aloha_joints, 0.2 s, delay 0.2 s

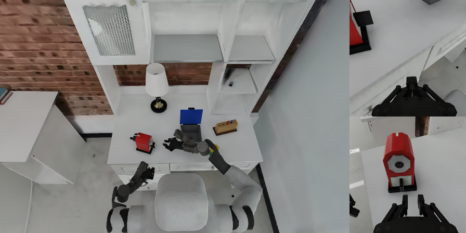R joints 36 33 -51 -98 39 26 23, 460 64 100, 36 86 -37, 92 -39 -1, 18. L joints 38 18 -5 -126 -4 24 -34, 330 141 -3, 68 -54 -49, -61 -79 4, 0. Camera -96 25 1195, 57 -2 -82, -2 -100 1
[0.663, 0.323, -0.087, -2.204, -0.074, 0.417, -0.593, 0.00, 0.620, 0.584, -0.897, -1.709, 0.688, 0.460, 0.403, 0.25]

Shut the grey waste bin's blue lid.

[0.490, 0.374, -0.045, -2.220, -0.088, 0.527, -0.650, 0.00, 0.556, 0.665, -0.770, -1.790, 0.717, 0.554, 0.373, 0.25]
